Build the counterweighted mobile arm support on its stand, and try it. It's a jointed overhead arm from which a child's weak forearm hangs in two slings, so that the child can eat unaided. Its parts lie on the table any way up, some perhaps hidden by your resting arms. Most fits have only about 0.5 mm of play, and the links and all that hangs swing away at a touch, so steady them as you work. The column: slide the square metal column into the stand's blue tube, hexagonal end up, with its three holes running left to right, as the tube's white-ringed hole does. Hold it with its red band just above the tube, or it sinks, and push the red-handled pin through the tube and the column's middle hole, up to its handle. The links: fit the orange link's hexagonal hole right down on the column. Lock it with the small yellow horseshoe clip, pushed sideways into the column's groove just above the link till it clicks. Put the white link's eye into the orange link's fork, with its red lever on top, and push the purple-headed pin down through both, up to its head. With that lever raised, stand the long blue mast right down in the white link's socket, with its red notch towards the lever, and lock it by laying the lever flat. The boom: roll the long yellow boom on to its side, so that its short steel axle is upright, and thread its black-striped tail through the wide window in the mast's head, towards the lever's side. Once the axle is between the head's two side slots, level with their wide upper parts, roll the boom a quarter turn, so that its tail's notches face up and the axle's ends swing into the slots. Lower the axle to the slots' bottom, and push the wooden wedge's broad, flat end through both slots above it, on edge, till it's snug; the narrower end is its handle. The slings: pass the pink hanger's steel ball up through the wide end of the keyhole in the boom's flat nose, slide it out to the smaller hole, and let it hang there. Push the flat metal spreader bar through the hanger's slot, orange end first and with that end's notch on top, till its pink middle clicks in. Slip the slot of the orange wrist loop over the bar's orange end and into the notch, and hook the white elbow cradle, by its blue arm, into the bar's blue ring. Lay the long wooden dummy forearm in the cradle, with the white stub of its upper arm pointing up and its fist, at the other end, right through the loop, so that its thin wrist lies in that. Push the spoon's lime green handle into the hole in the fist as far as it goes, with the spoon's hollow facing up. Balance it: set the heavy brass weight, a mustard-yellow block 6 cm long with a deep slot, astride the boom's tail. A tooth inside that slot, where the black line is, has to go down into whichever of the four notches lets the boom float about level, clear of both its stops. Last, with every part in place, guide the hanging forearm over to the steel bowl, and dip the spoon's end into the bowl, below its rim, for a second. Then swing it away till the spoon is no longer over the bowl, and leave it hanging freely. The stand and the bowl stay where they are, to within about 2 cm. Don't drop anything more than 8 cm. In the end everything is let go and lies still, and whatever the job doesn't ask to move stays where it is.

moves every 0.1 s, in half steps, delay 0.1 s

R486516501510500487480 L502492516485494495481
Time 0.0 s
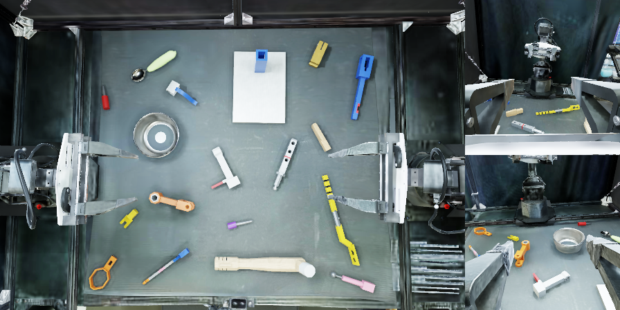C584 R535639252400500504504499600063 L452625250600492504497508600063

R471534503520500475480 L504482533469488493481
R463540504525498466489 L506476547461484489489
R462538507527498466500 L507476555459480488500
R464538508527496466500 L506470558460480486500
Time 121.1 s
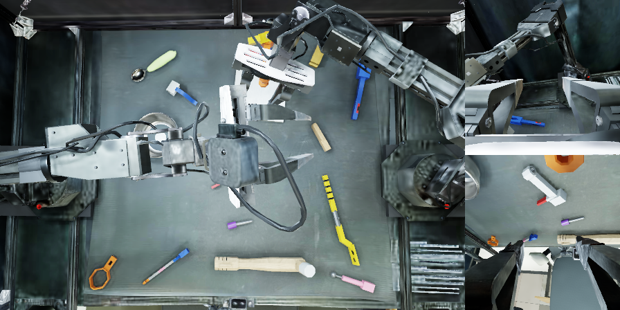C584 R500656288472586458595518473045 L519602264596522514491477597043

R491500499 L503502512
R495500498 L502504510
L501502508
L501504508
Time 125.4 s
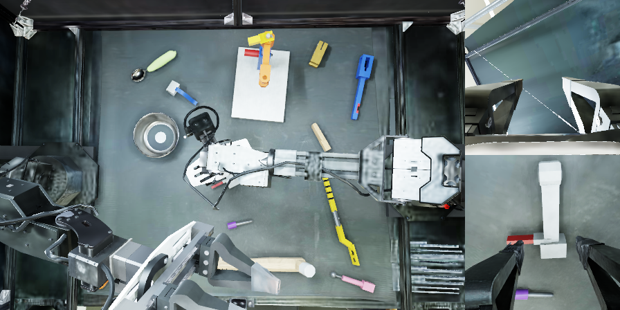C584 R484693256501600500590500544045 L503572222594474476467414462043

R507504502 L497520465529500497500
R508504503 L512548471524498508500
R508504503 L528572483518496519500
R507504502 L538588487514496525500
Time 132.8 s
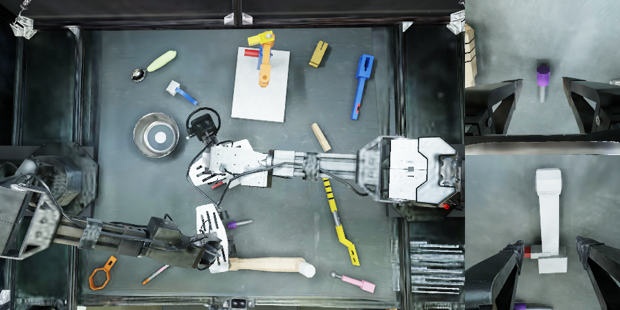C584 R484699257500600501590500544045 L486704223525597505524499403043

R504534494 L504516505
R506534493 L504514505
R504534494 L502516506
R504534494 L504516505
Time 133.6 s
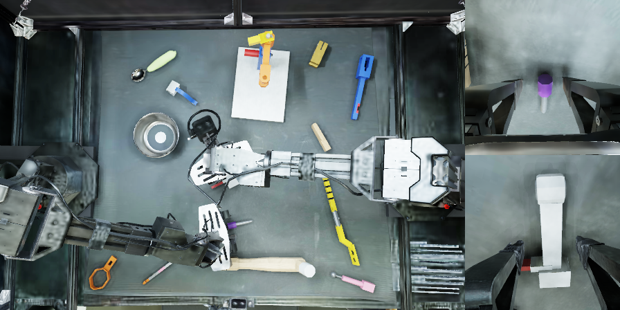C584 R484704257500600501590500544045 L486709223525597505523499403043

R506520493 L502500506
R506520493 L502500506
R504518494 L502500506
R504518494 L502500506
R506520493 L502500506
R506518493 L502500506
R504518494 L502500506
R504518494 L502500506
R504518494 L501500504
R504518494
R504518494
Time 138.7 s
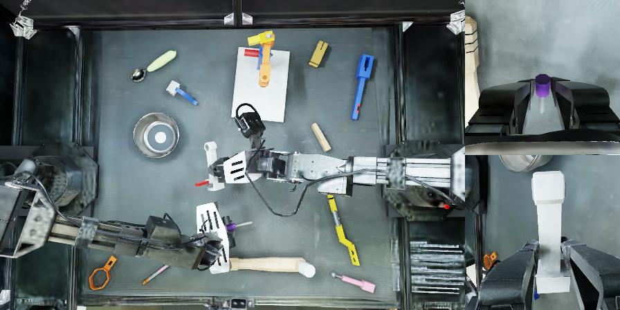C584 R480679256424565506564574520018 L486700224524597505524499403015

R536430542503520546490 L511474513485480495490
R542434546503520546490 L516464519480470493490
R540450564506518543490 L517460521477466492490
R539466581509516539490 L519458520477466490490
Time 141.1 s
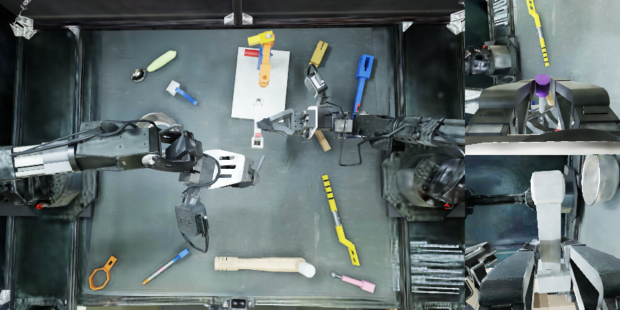C584 R505667279400504503504600500018 L500650250569569477571430503015

R506504510 L511458545464468491490
R506506510 L516474545463468493490
R506506509 L520490546462468498490
R505504507 L522496549461468498490
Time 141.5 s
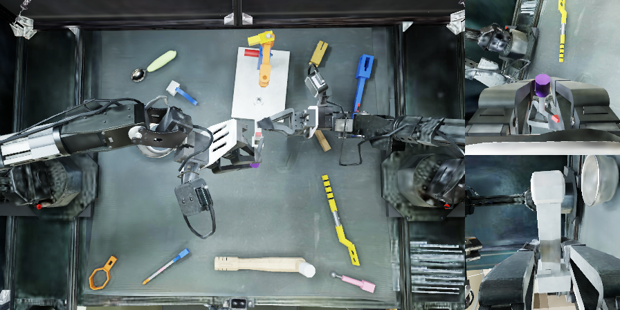C584 R505667279400504504504600500018 L501642258577560478564430531015

R505504507 L522508551461470500490
R504506505 L523512553460470501490
R504504505 L522512556460468501490
R504506505 L520510557460468501490
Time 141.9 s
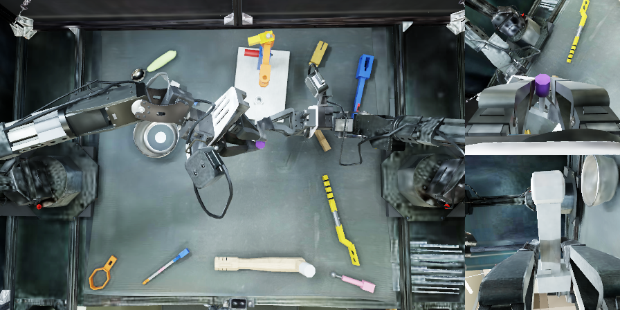C584 R505667279400504504504600500018 L504640267581555479556439556015

R504504505 L518510557461470498490
R504506505 L519512559461470498490
R504506505 L517510564461468498490
R504504505 L515510565461468498490
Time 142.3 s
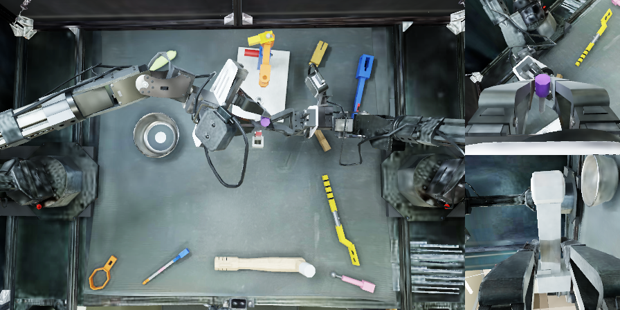C584 R505667279400504504504600500018 L507640277585550483543454577015

R504504505 L513508566460470497490
R504504505 L512508568460470497490
R504504505 L509508565462472496490
R504504505 L506508560466474496490
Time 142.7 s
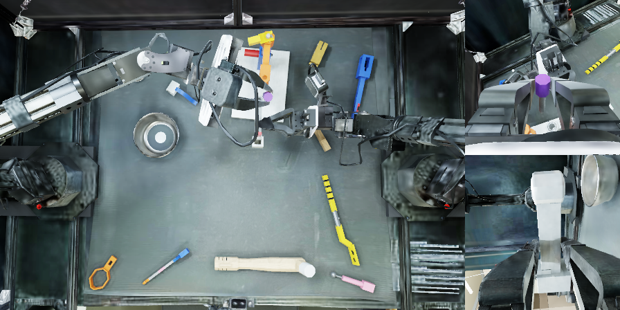C584 R505668279400504504504600500018 L509640288589545488527472592015

R502502506 L506508547473480496490
R502502506 L507508538477484496490
R501502504 L506508532481486497490
L507508528484488498490
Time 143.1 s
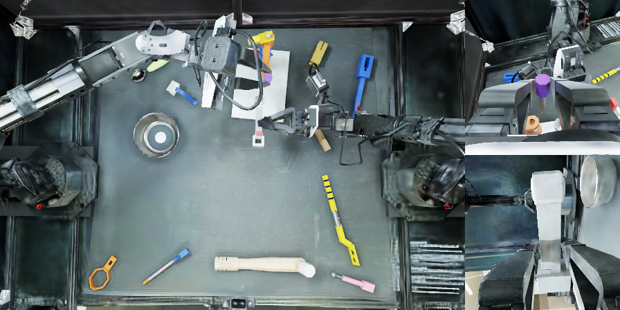C584 R506668280400505504505600500018 L509639296591541492515486598015

L505508524487490499490
L506506519488492498490
L504506516491494499490
L505508517489494500490
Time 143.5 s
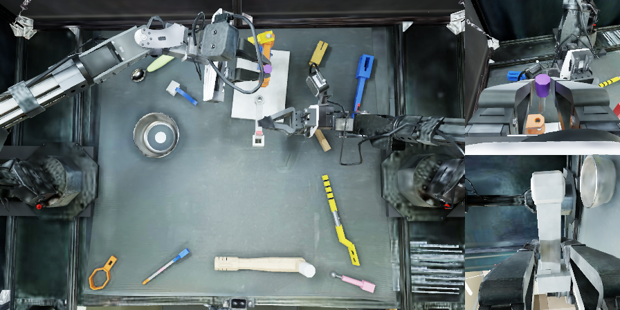C584 R506668280400505504505600500018 L509639300592539494510491599015

L505508517488494498490
L504508516491494499490
L506508509494496500490
L505510502
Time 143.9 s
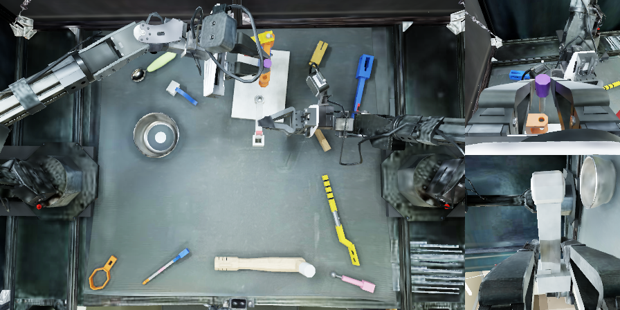C584 R506668280400505505505600500018 L509639302592538496507495600015

L507510502
L505510502
L506510500
L506508500
L506510500
L505508502
L506508500
L504506500
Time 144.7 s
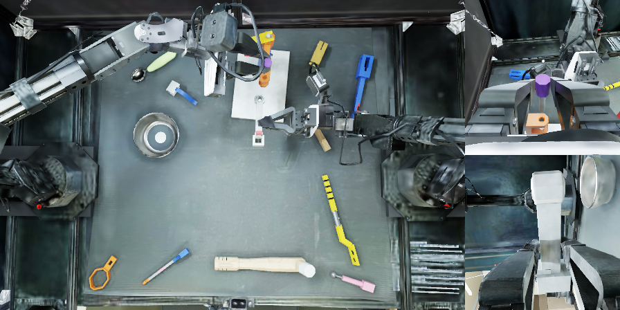C584 R506668280400504505505600500018 L509639303592538496506496600015

L504506500
L504506499
L504504499
L503506501
L504506499
L504506499
L504506499
L504506499
L504506500
L504506499
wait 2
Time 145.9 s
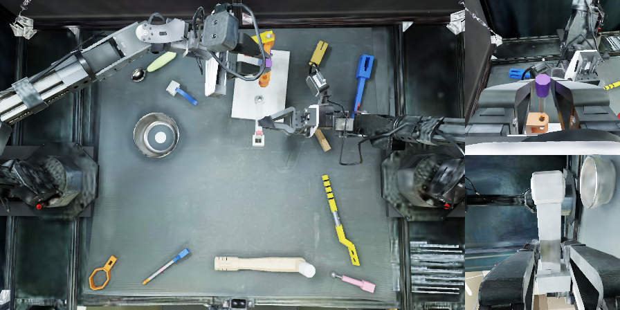C584 R506668280400504505505600500018 L509640303592539496506497600015

hold
R501498508 L504508499499502496490
R503500514 L503514501
R505498517 L502522499499500496490
R501496514 L497522499
R499496513 L494526502
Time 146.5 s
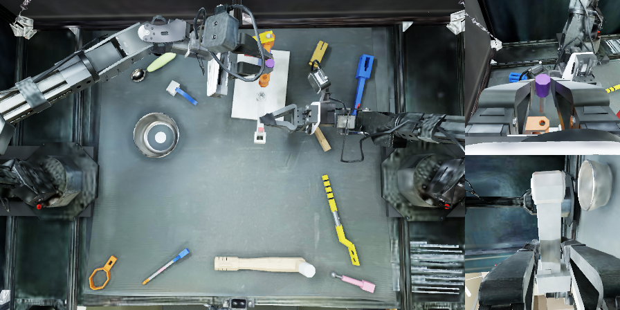C584 R507668282400505505505600500018 L510640303593536495507496600015

R498492512 L496528500500500500490
R498492512 L496532501
R497492510 L496526501
R496492506 L494522500
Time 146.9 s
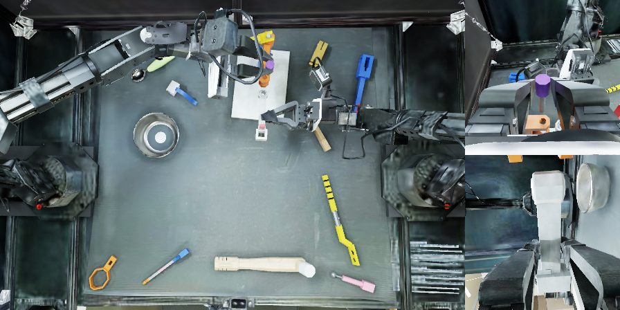C584 R508669284400506505506600500018 L510643303594534495507495600015

R493492505 L494518500
R493490505 L494518500
R495492504 L494516502
R495494504 L494514500
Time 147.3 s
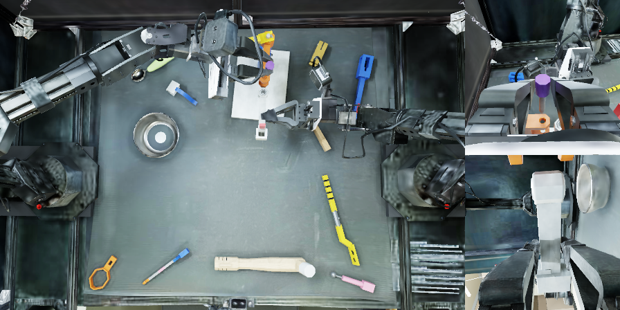C584 R508669284400506505506600500018 L510643303594534495507495600015

R495492504 L494514500
R495492504 L494514500
R495492504 L494514500
R495492504 L494514500
R495492504 L496510501
R496496501 L498506501
R496496501
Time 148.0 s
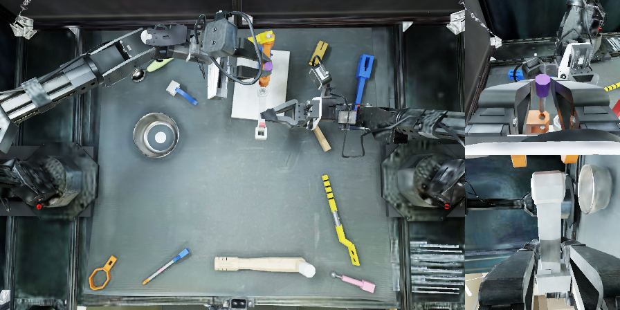C584 R507668284400505505505600500018 L510645303594535495507496600015

hold
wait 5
R500500504 L498504501497502499490
R502502510 L496508501496504500490
R503500518500502500490 L497508503
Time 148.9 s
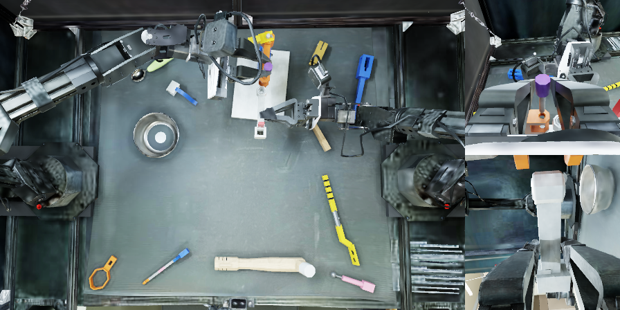C584 R507668285400505504505600500018 L510646303593535495507497600015

R503498523501504502490 L497506503496502501490
R501500514
R503498514
R502498516 L503494501
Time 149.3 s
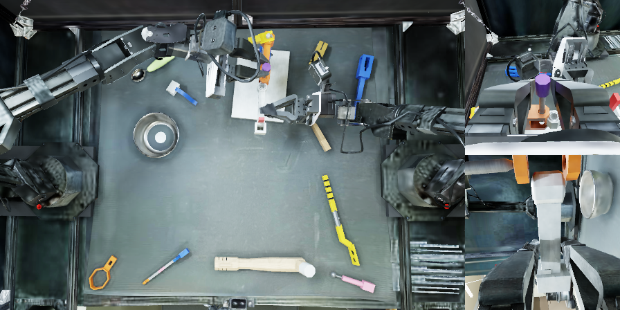C584 R507668287400504505504600500018 L509647303593536493508498600015

R504498520 L501496502
R504498522 L501496502
R504498526 L501494502
R502500516 L503494501
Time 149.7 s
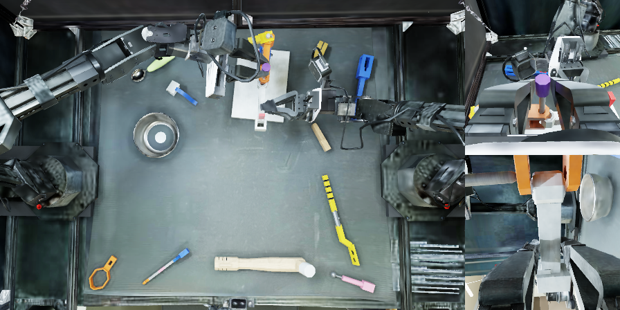C584 R507668289400504506504600500018 L509648303593536493508499600015

R500500506500498500490 L503494501
L503494501
L503494501
L503494501
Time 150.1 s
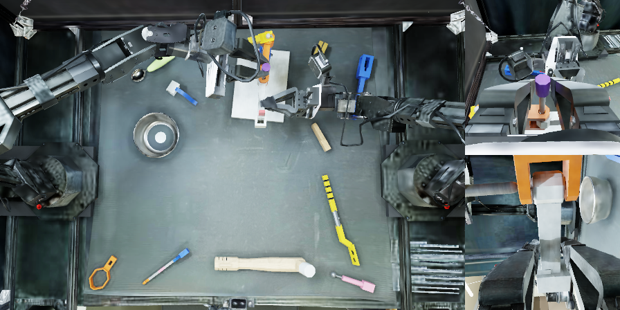C584 R507668291400504505504600500018 L509648304593536493508499600015

L503494501
L502492499
L502492499
L502494499
L502494499
L502496499
L502494499
L500494500
L502494499
L500496500
L502494499
L500496500
L503496501
L502494499
L500496500
L500500500
L500506500
L497512499
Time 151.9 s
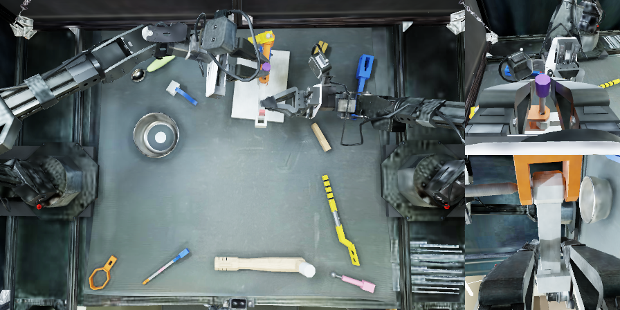C584 R507668291400504505504600500018 L509647304593536492508499600015

L496520500501500502490
L493526498
L492528497501502502490
L493524498
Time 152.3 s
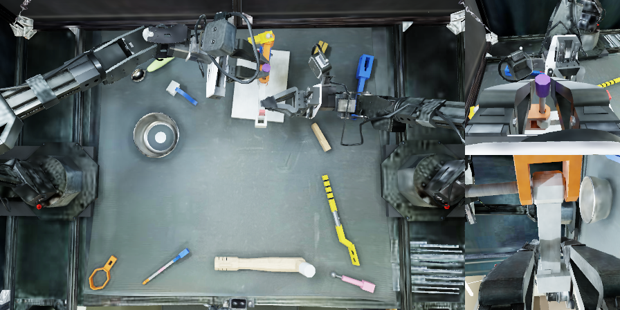C584 R507668291400504505504600500018 L509649303593536492509498600015

L494522500
L494526500
L494526500
L494528500
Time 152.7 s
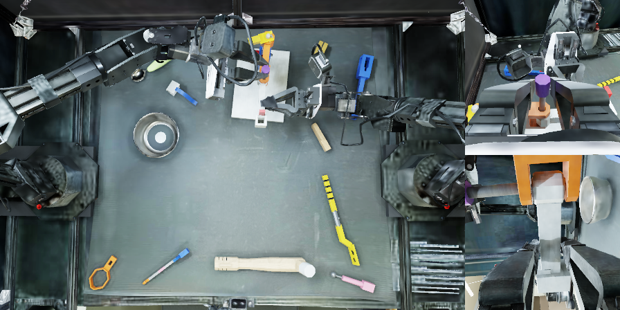C584 R507668291400504505504600500018 L509650303593535492510497599015

L494530500
L496530500499500503490
L496530500498500501490
L496528500
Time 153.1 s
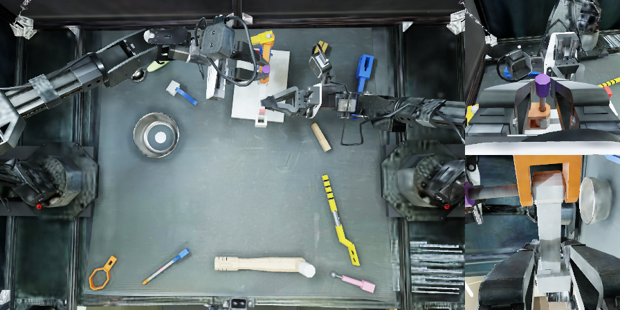C584 R507668291400504505504600500018 L509651303594534492510497599015

L496522500
L496514500
L496512500
L496512500
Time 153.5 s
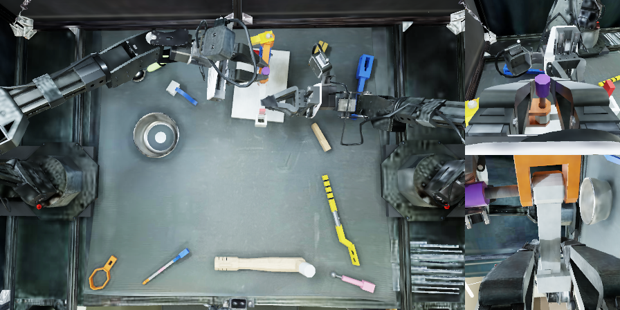C584 R507668291400504505504600500018 L509653303594534492510497599015

L496512500
L496508500
L496508500
L496508500
L496508500
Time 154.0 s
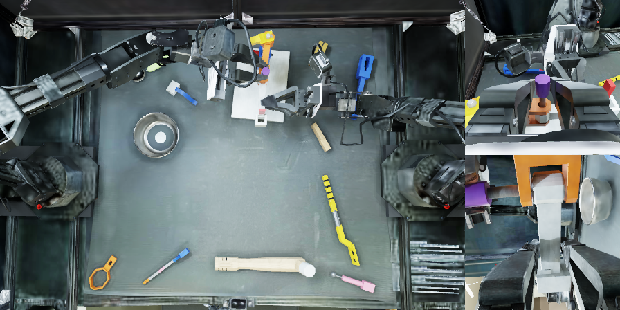C584 R507668291400504505504600500018 L509653303594534492510498599015

L497504499
L497504499
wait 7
L499510498502508499490
L497520499502516499490
L496530500501524497490
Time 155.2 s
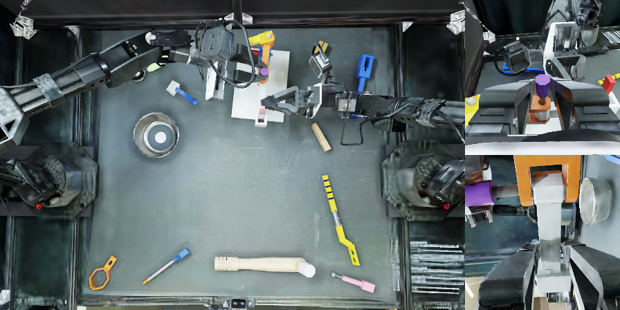C584 R507668291400504505504600500018 L508654303594534490512497599015

L499532498501530497490
L497540499500528500490
L496546500501526502490
L495552498502518506490
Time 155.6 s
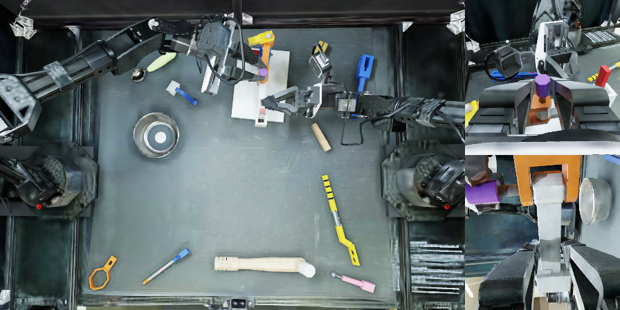C584 R507668291400504505504600500018 L508655303592529476527496596015

L493554498501512508490
L494552500502506510490
L494554500503504512490
L494550502503502512490
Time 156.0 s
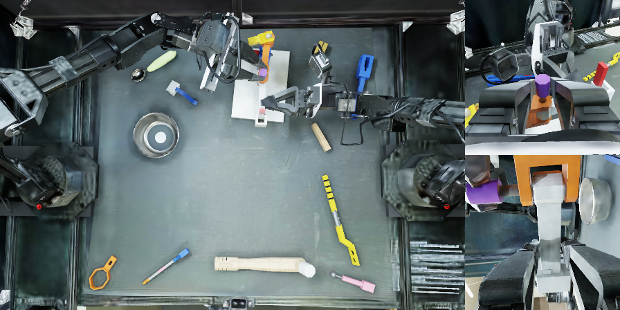C584 R507668291400504505504600500018 L507655303592527471532494595015

L494548500502502510490
L496538501501502508490
L498530501500502506490
L501524502500502506490
L501522502500502504490
L502522499
L500522500
L500524500
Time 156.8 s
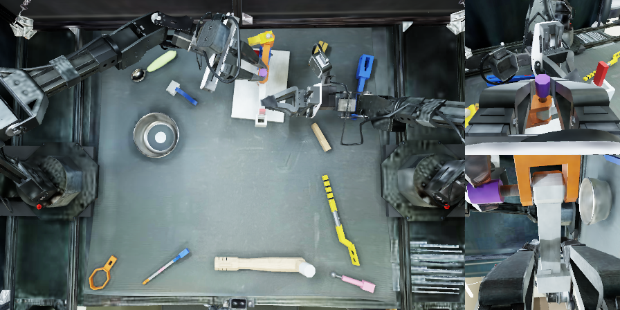C584 R507668291400504505504600500018 L507656303592527471532495595015

L500522500
L500522500
L500520500
L500520500
L500518500
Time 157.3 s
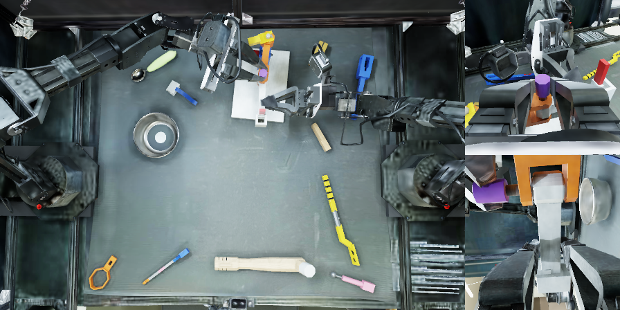C584 R507668291400504505504600500018 L507657303591528470532495595015

L500518500
L500518500
L500516500
L500516500
L500516500
L500516500
L500516500
L500516500
L500516500
L500516500
L500514500
L500514500
L500514500
L500514500
L500514500
L500514500
L500514500
R500500500500500500515 L500514500
R500498500500500500515 L500514500
R500500500500500500513 L500514500
hold
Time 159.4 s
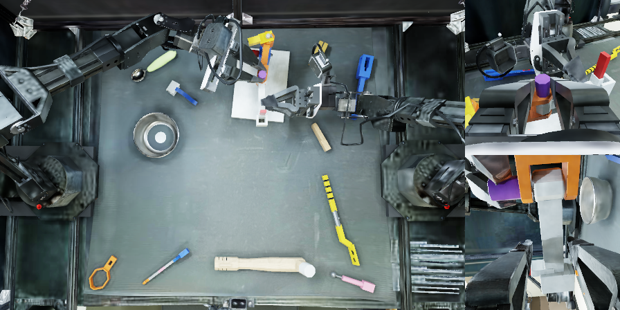C584 R507668291400504505504600500031 L507659303591530470533495594015

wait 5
L500500500500502500490
L499502498
L497506499501504502490
L496510500501506504490
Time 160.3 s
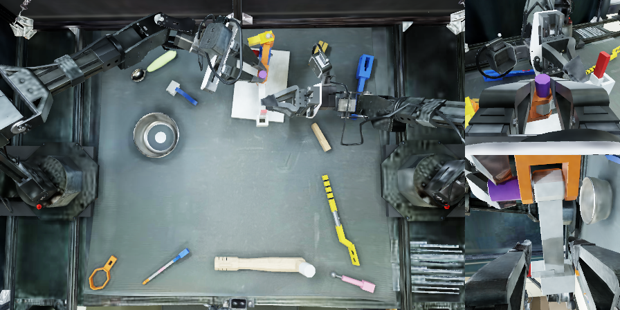C584 R507668291400504505504600500032 L507659303591529469533495594015

L496510500501502504490
L496510501500496504490
L496510501499494503490
L497508503499492503490
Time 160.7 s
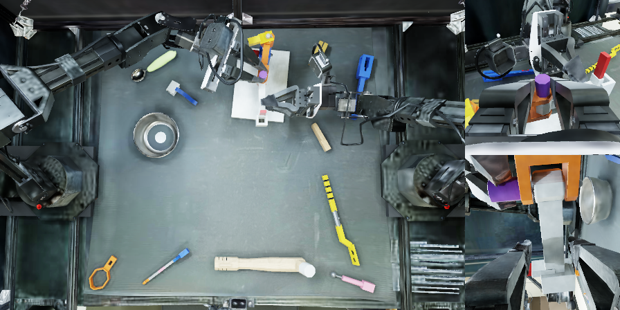C584 R507668291400504505504600500032 L508659303590530469534495594015

L494508502499498503490
L494510500501504504490
L494510500
L496510500499500503490
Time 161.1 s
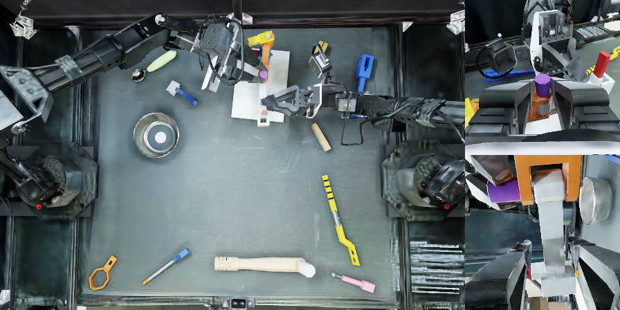C584 R507668291400504505504600500032 L508659303590530470533495594015

L494512500499496503490
L494516500500496504490
L492518501
L489524500500502506490
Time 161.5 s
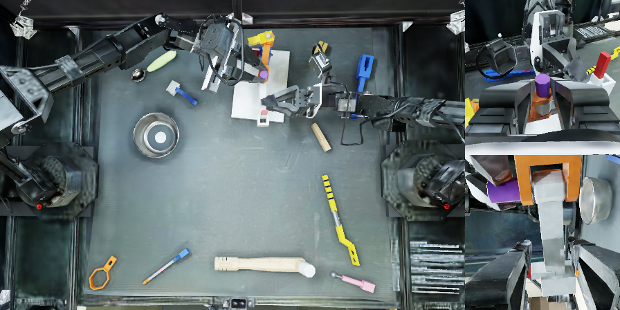C584 R507668291400504505504600500032 L508659303591530470533495594015

L487526501500502506490
L487530501501502508490
L489528500501500508490
L489526500500500506490
